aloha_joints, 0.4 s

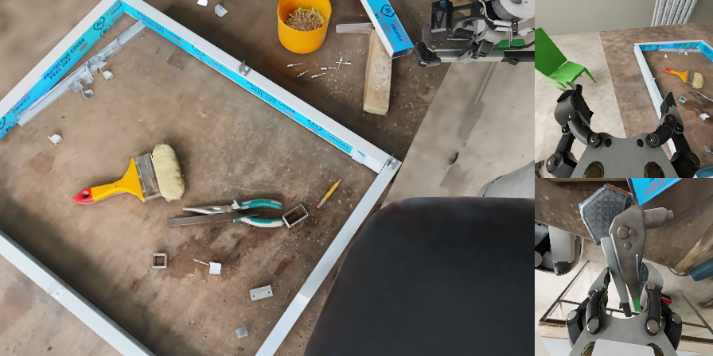R joints -163 -37 166 -90 -23 -54 60, 124 -673 97, 18 2 -98, 36 -93 4, 49. L joints 84 -85 -122 -126 51 -32 -62, 457 338 259, 92 -27 -27, -27 -96 4, 121. Camera 211 25 945, 15 -28 -95, -88 -48 0
[1.463, -1.490, -2.133, -2.201, 0.882, -0.564, -1.084, 1.00, -2.852, -0.651, 2.891, -1.571, -0.403, -0.941, 1.053, 0.41]

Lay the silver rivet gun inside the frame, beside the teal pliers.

[1.463, -1.490, -2.133, -2.201, 0.882, -0.564, -1.084, 1.00, -2.827, -0.712, 3.042, -1.711, -0.182, -0.914, 1.222, 0.04]
